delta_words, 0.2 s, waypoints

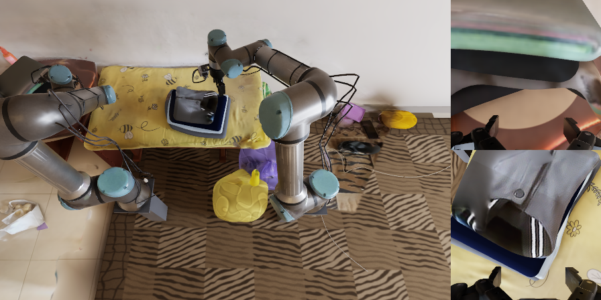R -35 964 793, -1 100 1, -30 -1 95, 88. L -787 957 746, -50 81 30, 50 -2 86, 87. Camera 1168, 0 91 42, 100 0 0

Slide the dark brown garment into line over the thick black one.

R right 0 close 1 L left 1 up 1 away 5 ccw 1 close 1
